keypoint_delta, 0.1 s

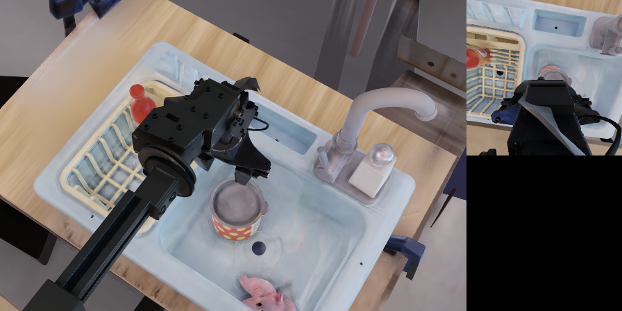R -9 585 261, 4 100 8, 91 -1 -41, 33. Camera 738, 0 91 42, 100 0 0

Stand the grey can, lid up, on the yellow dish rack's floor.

R522510489489499492496500486
